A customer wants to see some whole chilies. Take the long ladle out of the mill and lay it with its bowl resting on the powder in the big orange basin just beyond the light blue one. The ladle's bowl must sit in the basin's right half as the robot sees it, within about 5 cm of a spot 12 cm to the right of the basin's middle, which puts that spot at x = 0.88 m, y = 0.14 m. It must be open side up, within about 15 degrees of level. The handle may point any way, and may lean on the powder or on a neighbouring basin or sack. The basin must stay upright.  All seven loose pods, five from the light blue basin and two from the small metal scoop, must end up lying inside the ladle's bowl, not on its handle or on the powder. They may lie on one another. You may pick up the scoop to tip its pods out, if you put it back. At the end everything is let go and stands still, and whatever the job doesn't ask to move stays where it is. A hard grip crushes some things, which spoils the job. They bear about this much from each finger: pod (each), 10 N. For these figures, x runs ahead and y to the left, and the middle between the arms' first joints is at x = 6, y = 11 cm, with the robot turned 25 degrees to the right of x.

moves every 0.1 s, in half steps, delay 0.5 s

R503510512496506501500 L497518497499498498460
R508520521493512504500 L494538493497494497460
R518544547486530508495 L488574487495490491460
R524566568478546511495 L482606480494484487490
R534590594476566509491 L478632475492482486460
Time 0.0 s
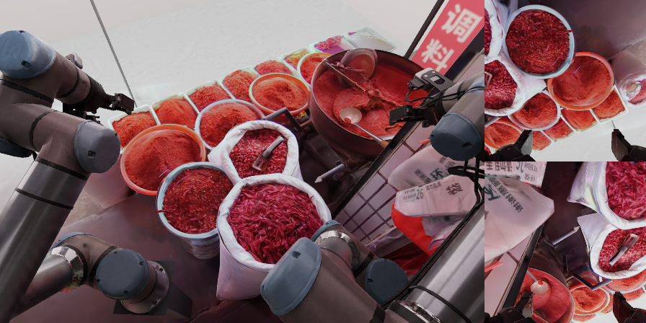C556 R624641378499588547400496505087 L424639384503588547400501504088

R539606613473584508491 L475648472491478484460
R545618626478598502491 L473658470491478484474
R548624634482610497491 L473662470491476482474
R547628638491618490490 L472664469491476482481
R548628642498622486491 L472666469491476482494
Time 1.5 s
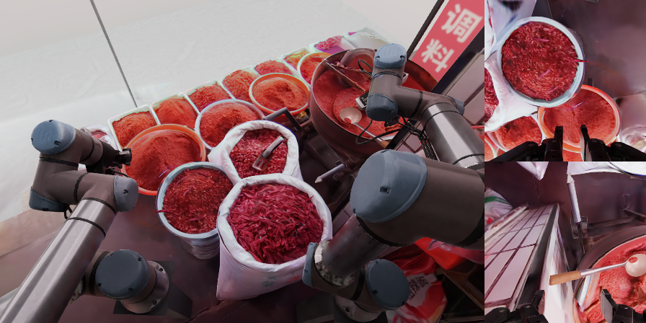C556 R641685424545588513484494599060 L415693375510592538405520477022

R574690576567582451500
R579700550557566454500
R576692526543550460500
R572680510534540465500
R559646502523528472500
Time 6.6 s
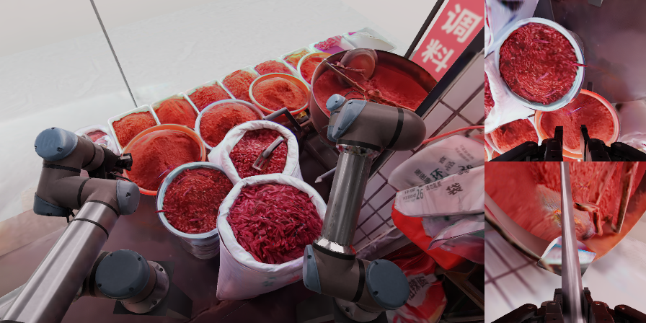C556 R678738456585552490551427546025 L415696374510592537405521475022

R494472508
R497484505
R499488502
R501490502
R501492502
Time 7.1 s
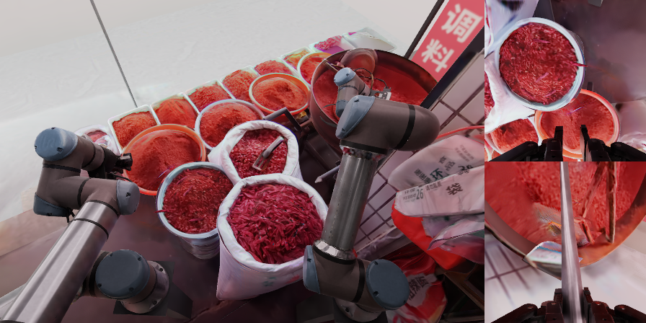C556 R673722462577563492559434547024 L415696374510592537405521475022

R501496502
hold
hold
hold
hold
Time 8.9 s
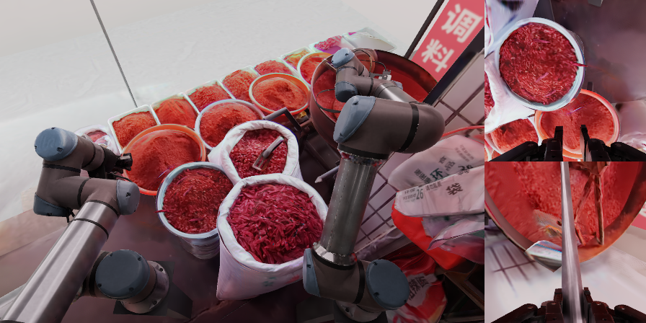C556 R659702465575566495559436550024 L415696374510592537405521475022

R269504459494476500490
R269506457494476500490
R269506457494476500490
R269508457494476500490
R269508457493476498490
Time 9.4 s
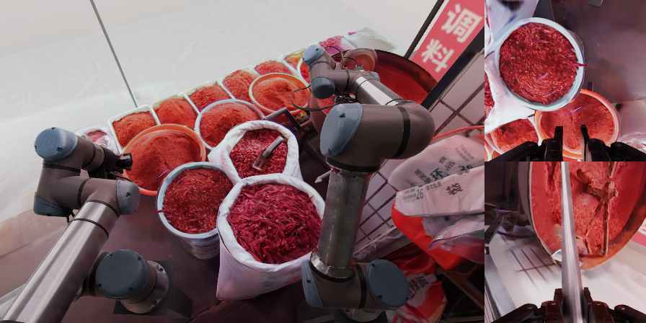C556 R626698461575567501554438557024 L415696374510592537405521475022

R269506459495476497490
R269506459495476497490
R269510459494476495490
R269510459494476495490
R271524459494476495490
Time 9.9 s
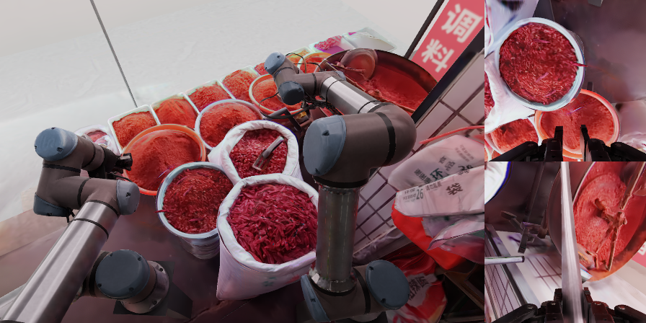C556 R591698455574567508547440565024 L415696374510592537405521475022

R273534458496478495490
R279560458496478493490
R287580456498478492490
R299606455498480492490
R310628456500480492490
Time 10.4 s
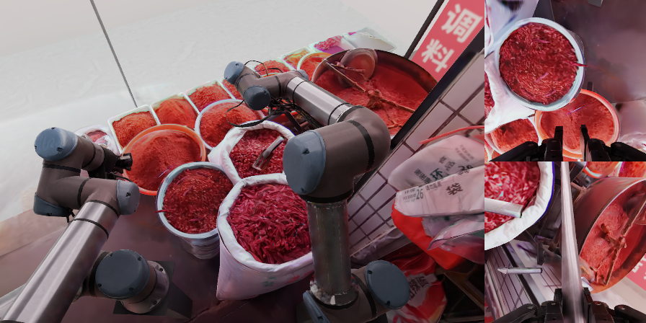C556 R556699449574566516537441572024 L415696374510592537405521475022

R320644455500480492490
R329656456502482491490
R341666457502482491490
R353674460502484491490
R380676466500486494490
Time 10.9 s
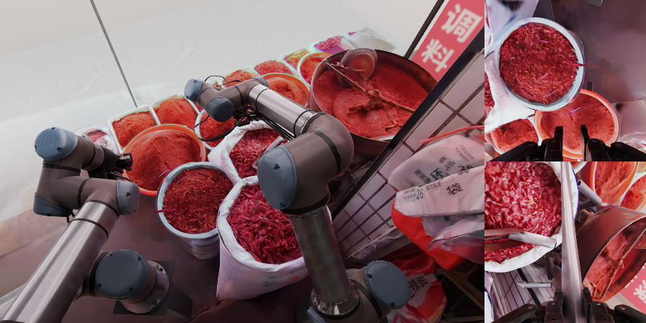C556 R524709443573564524527441576024 L415696374510592537405521475022

R405676474501490496490
R432664482499492496490
R452652487
R470624490
R479600494
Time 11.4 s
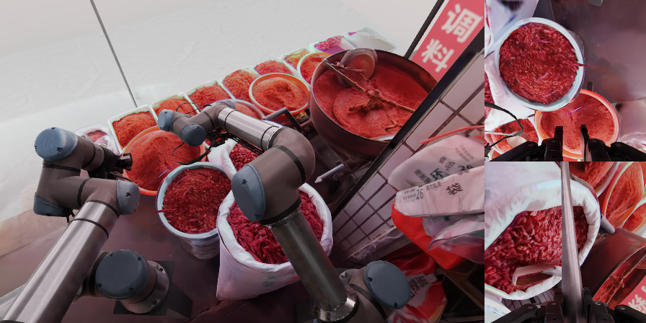C556 R499733437574560531517440578024 L415696374510592537405521475022

R488568495
R493544496
R497526497
R499514498
R499510498
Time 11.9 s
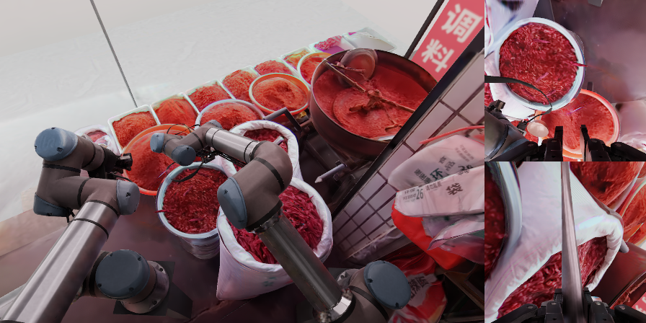C556 R491755435573559533513440579024 L415696374510592537405521475022

R501506498
R501504498
hold
hold
hold
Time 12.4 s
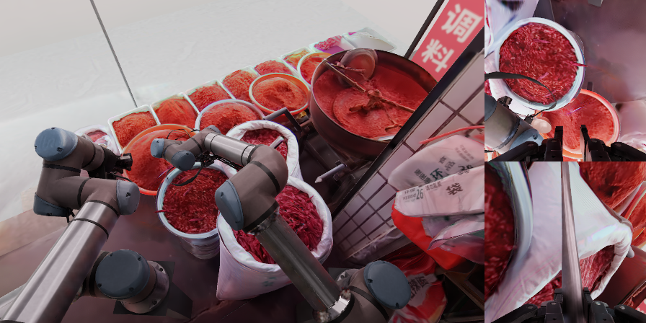C556 R490760435573559533513440579024 L415696374510592537405521475022

R502502499500498500490
R500502500
R500502500502496501490
R498502501
R499502502503496503490
R497500503
R499502502501496504490
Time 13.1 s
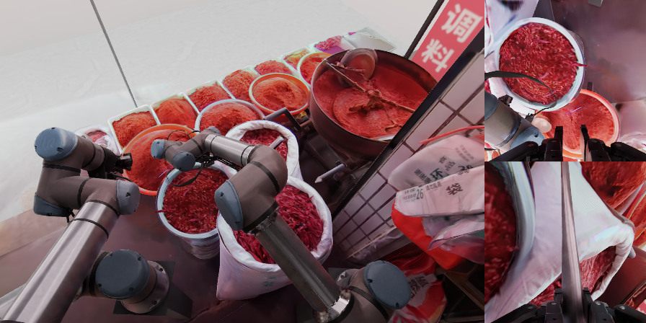C556 R490761434573559533513440579024 L415696374510592537405521475022

R499502502
hold
R498500501501496502490
R498500501
R498502501501496504490
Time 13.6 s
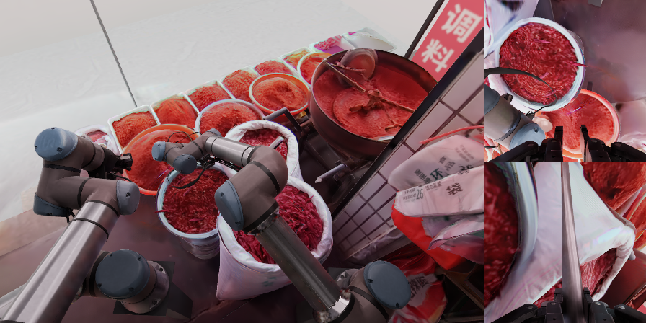C556 R490762434572560535512439578024 L415696374510592537405521475022

R496502501
R496502501503496503490
R496502501
R498502501501496504490
R499502502
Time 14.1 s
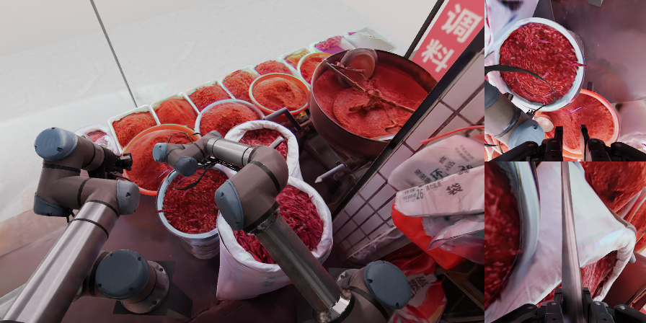C556 R490763434571560537511439579024 L415696374510592537405521475022

R499502502501496504490
R499502502
R499502502501496502490
R499502502501496502490
R499502502502496501490
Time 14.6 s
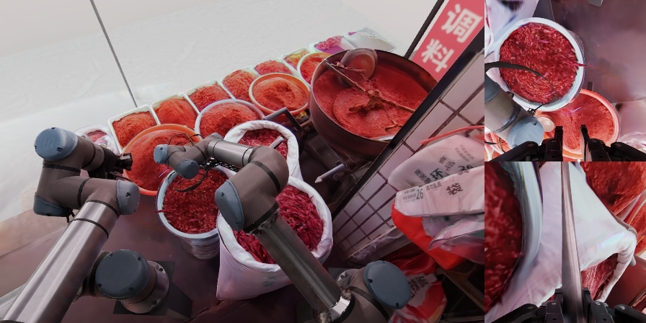C556 R490764434569561538511439578024 L415696374510592537405521475021

R499502502503496503490
R499502502
R496502501501496504490
R496502501
R496502501501496502490
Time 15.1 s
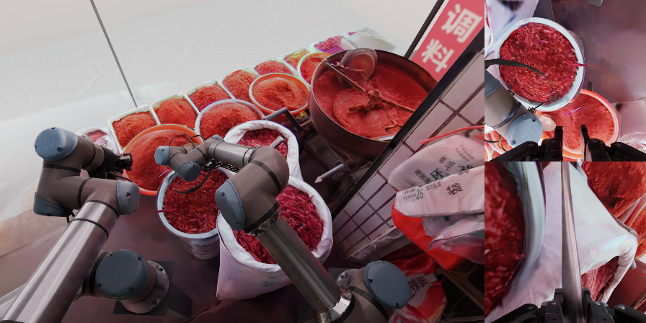C556 R490766434568562540510439578024 L415696374510592537405521475021

R496502501501496502490
R499502502501496502490
R499502502501496504490
R499502502
R499502502503496503490
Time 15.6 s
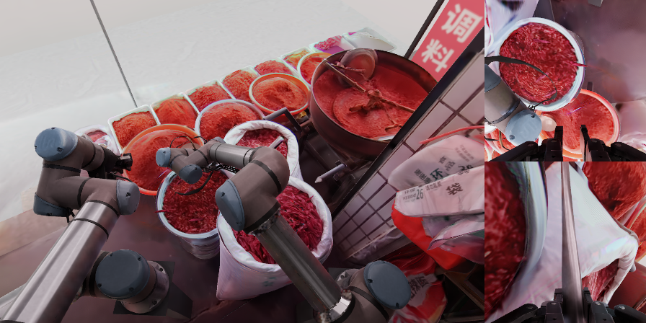C556 R490767434566562541509438578024 L415696374510592537405521475021

R499502502
R499502502
R499502502501496502490
R497502503
R496502501
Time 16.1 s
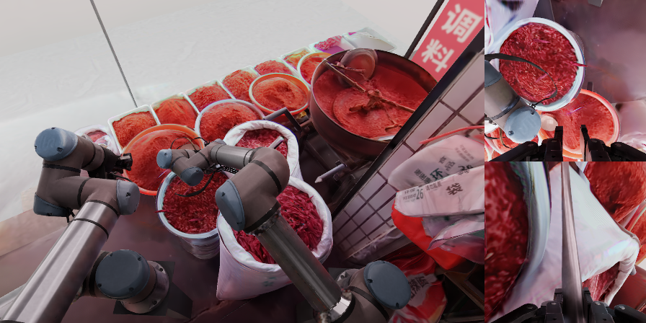C556 R490768434565563543508438578024 L415696374510592537405521475021

R496502501
R498504501
R498506501
R498506501501498502490
R498508501
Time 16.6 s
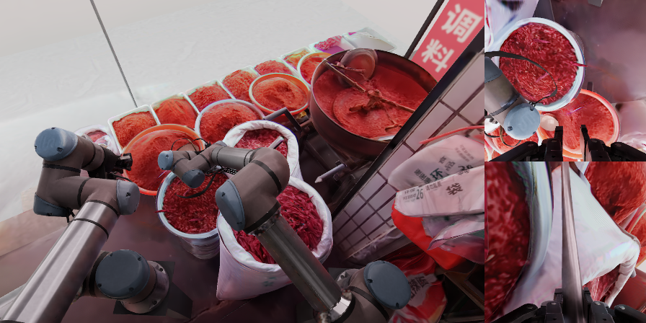C556 R490769434564563544507438578024 L415696374510592537405521475021

R500510500
R500508500
R500510500
R500510500
R500510500
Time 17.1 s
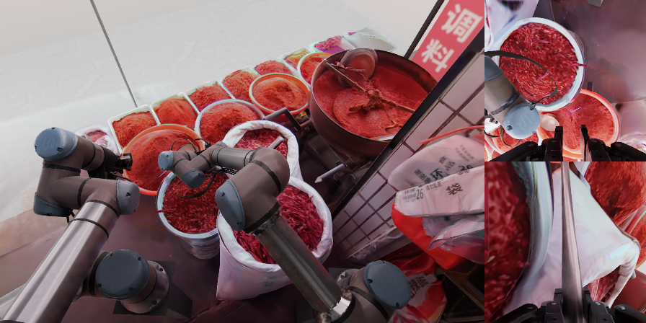C556 R490770434563563545507438578024 L415696374510592537405521475021

R500510500
R500510500
R501510502
R500500500
R500500500
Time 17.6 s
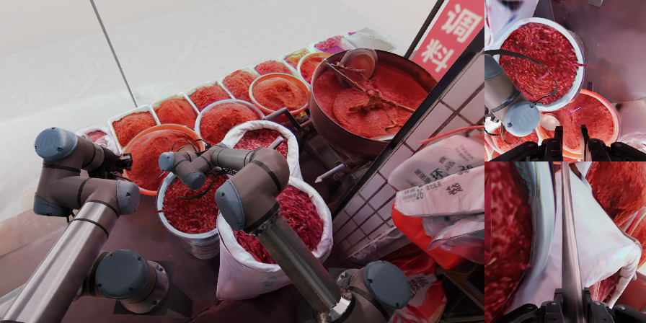C556 R490771434563563545507437578024 L415696374510592537405521475021

hold
hold
R500498500500500500534
R500498500500500500534
R498498501500500500534
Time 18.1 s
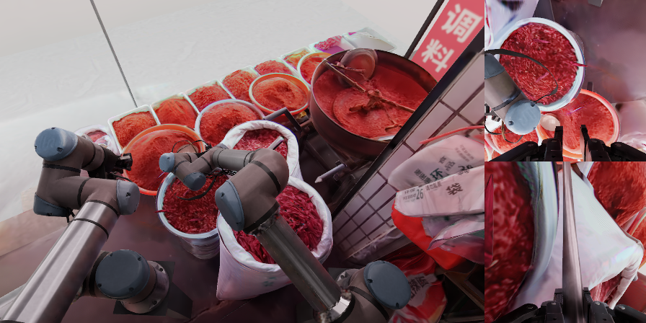C556 R490772434563563545507437578024 L415696374510592537405521475021

R498498501500500500534
R498498501500500500526
R498498501500500500509
hold
hold
hold
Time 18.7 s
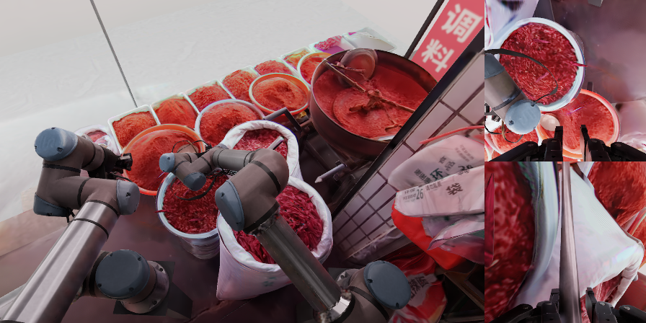C556 R490772434563563545507438578049 L415696374510592537405521475021

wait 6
R490488493
R479476485499496502500
R467450474497494505500
R456426465498494507500
R470388463494496514500
R484354465494498521500
R507318473492502529500
R522294477490506536500
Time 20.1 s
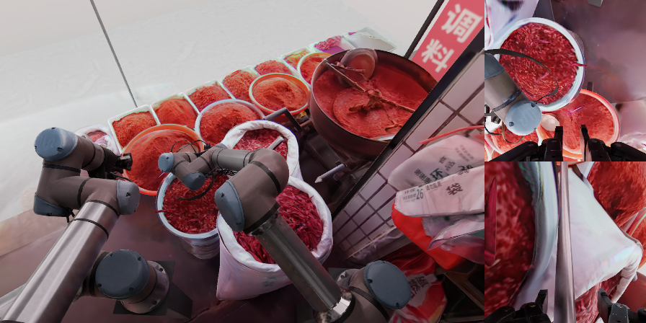C556 R488770433562564546507437578058 L415696374510592537405521475021

R553286476489508541500
R577284471488512545500
R615306458486516546500
R647328447486518544500
R671350437486522544500
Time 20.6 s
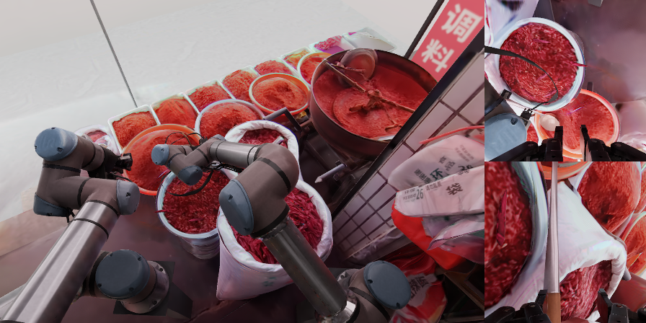C556 R485749428554571544513441580058 L415696374510592537405521475021

R688366430485524542500
R695374426488528543500 L502512501498492499500
R699378425488530543500 L504522501496484499500
R701380425490534545500 L509548502491468498500
R701382425492536544500 L511568503489454497500
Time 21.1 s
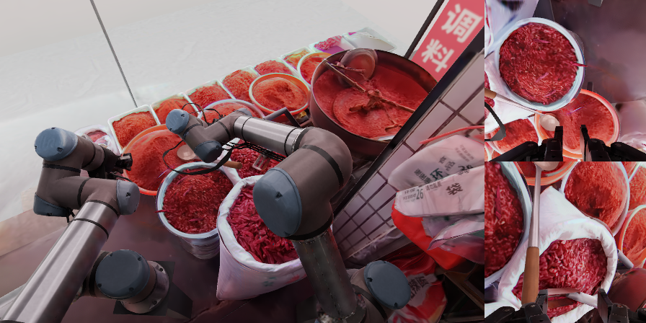C556 R500719423539585536532451581058 L415696374510592537405521475021

R700382423494538543500 L516586504484440494500
R700382423498540542500 L518596505482432495500
R698382423502544543500 L518602505481428493500
R698382423504548543500 L520606505479426494500
R699382425508552541500 L520608505479424494500
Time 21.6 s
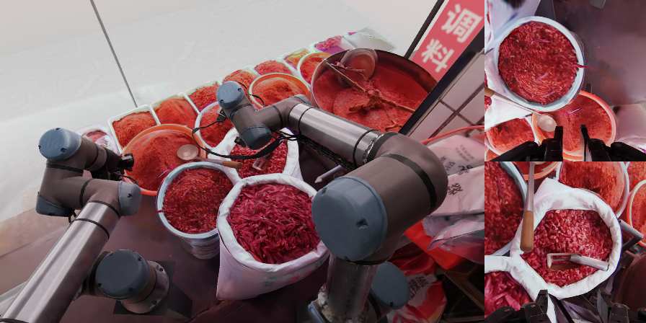C556 R527701414525593526551465578058 L415699374508593536407521469021

R699382425510556541500 L520608503479424494500
R699380425514560540500 L520610503480422495500
R697380426518562539500 L520608503480422495500
R696380428521566538500 L520608503480422495500
R696382428525570534500 L521608502479424494500
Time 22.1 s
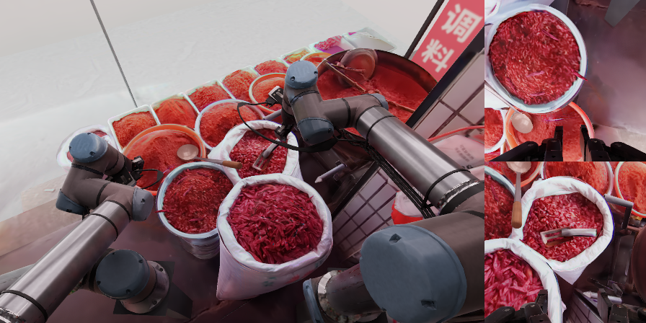C556 R560680402506597522576481562058 L418714375499596528427518434021

R679392435525566530500 L521610502479424494500
R664402440524562524500 L522612504479424494500
R628424452520550519500 L522622504481426493500
R599442463517540514500 L520632505482428495500
R566460477510526507500 L513640502484442496500
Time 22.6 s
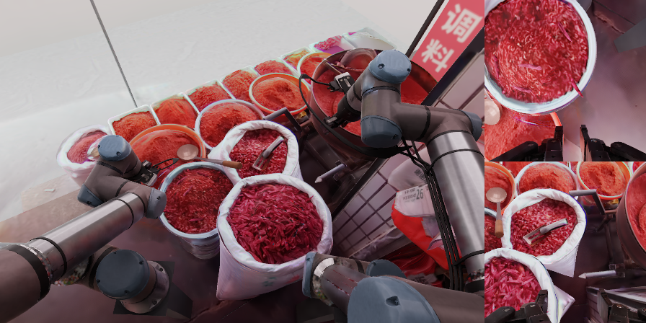C556 R590661391495595530594495533058 L421731376493599515460511409021

R540476486507516504500 L509644502489454497500
R521488494502508501500 L502642499491470498500
R512494497 L498640499495482497500
R506498498 L495618497498490499500
L495598497
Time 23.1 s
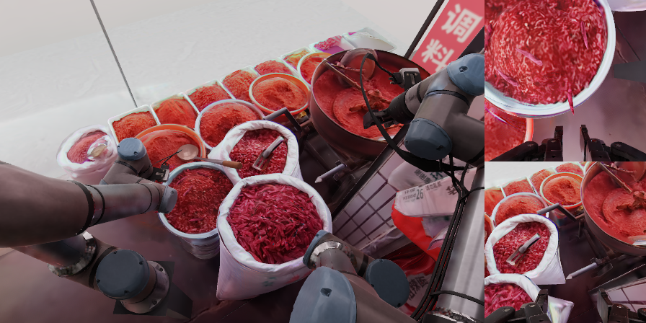C556 R611649384495590542600503506058 L425749376493600502497502400021

L497568497
L497542497
L497524497
L498512499
L498506499
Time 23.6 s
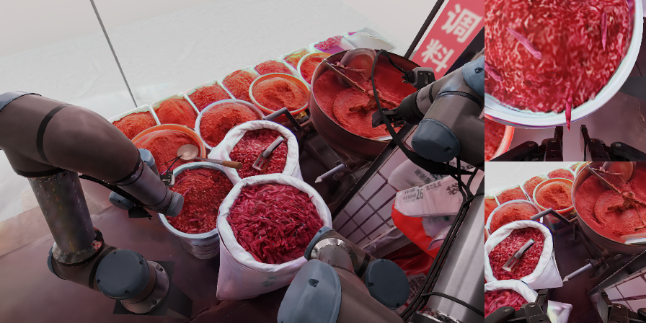C556 R614647383496590544600504502058 L425769376494600498510499400021

hold
hold
hold
hold
hold
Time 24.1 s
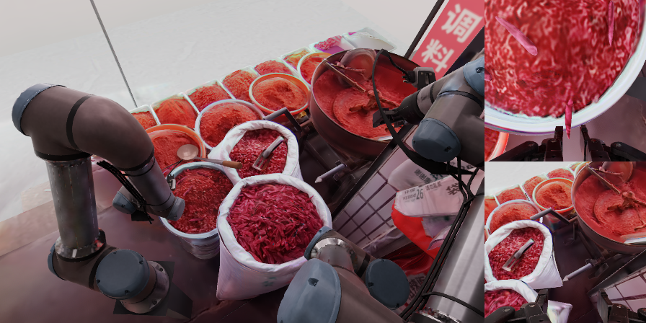C556 R614647383496590544600504502058 L424774376494600498510499401021

L502514499501502496500
L502530501499502490500
L503560503501504483500
L503584503500506479500
L504586505501506481500
L503584503500504487500
L502564501502502491500
L502546501
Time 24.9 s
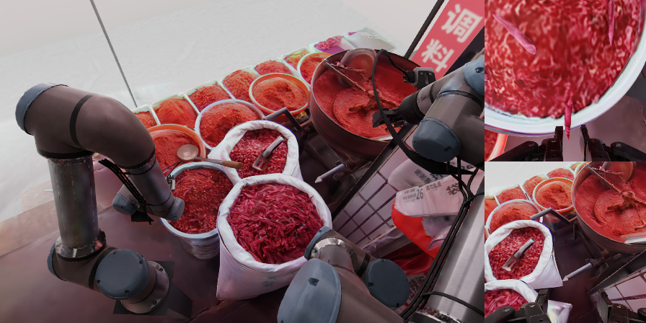C556 R614647383496590543600504502058 L424776376497600498510498400021

L501528502
L501516502
L501508502
L501504502
hold
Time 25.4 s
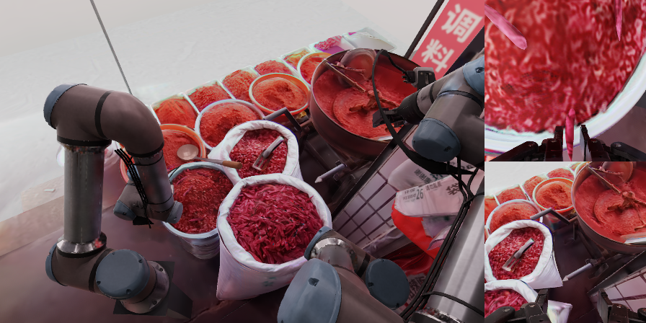C556 R614647383496590544600504502058 L425788376504600498507498400021

hold
L501502502
L501504502
L501506502
L501506502
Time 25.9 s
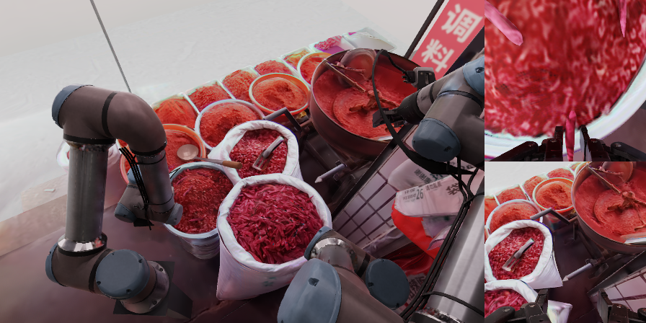C556 R614647383496590544600504502058 L425790376505600499507498400021

L500506500
L500506500
L500506500
L500506500
L502506499
L502506499
L502506499
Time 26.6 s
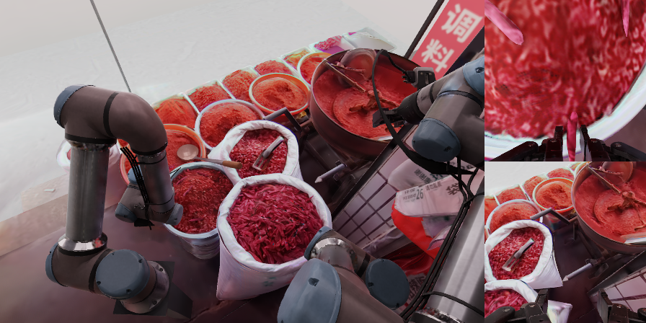C556 R614647383496590544600504502058 L425791376505600499507498400021

L502506499
L502506499
L500500500
hold
L500498500
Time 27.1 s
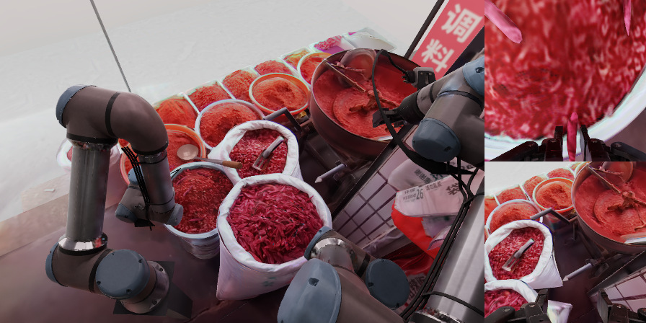C556 R614647383496590544600504502058 L425792376505600499507498400021

L500496500
L500494500
L500492500
L501492502
L500494500
L500496500500500500490
L499498498500500500490
L499498498500500500490
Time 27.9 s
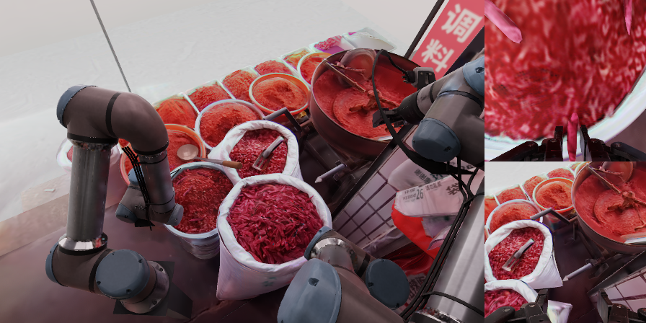C556 R614647383496590544600504502058 L425792377505600499507498400022

hold
hold
hold
hold
hold
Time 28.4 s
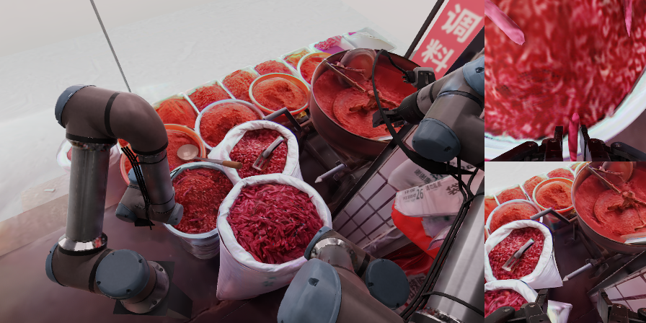C556 R614647383496590544600504502058 L425791377505600499507498400015

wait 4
L500498500
L500496500
L500480500
L498464501
L498446501
L496432501
L496428499
L496428499
L498446499
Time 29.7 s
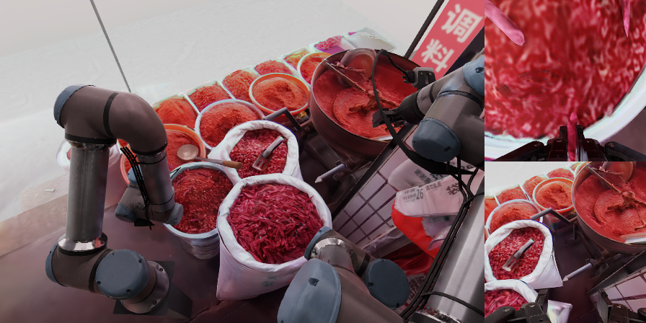C556 R614647383496590544600504502058 L425790377505600499507499400012

L498464499
L499480498
L500490500
L500496500
hold
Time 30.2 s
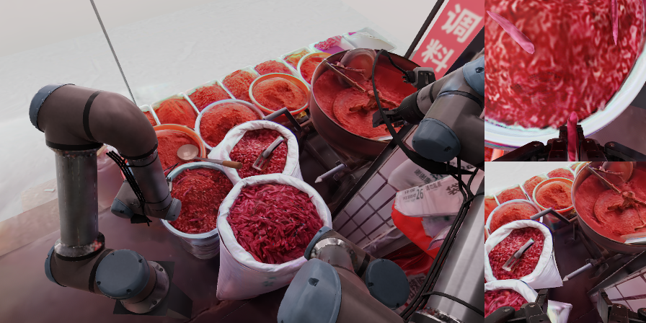C556 R614647383496590544600504502058 L424780377505600499508499400012

hold
hold
hold
L502496514500506500500
L505490530500514500500
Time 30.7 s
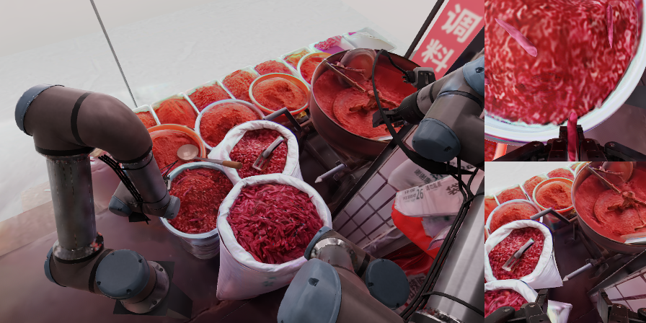C556 R614647383496590544600504502058 L424778377505600499508498400012

L509484566502528499500
L514480598502540501500
L521482638502556501500
L526484667502568501500
L528488690503578503500
L530490704503582503500
L530494710503586503500
L531496712503588503500
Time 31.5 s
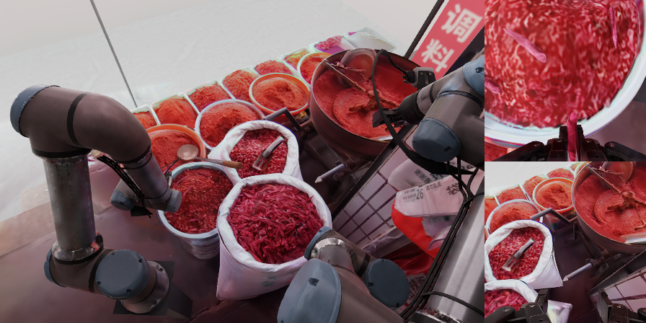C556 R614647383496590544600504502058 L425776383505600499497499400012

L531510712502588501500
L533520711502590501500
L531542708502590501500
L530560704503590503500
L529578698503588503500
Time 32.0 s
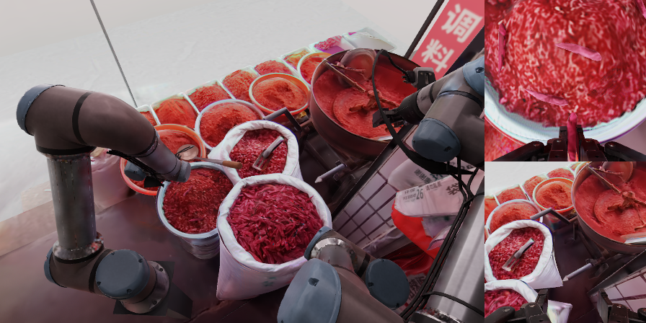C556 R614647383496590544600504502058 L430774415503600499455500411012

L528590694503588503500
L527610678501582504500
L525626664501576504500
L517646622501558502500
L512662584501540502500
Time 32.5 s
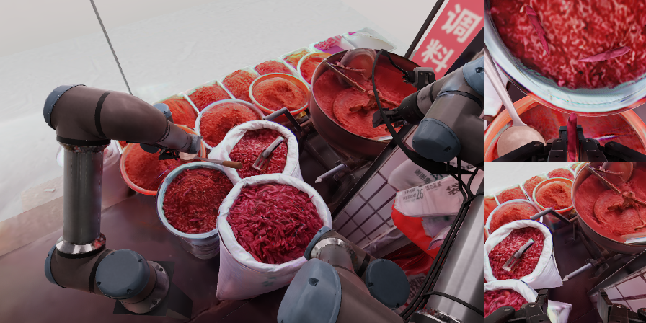C556 R614647383496590544600504502058 L435779446502600499419501441012

L508662548500524500500
L503656524500512500500
L501628512
L499604504
L499570502
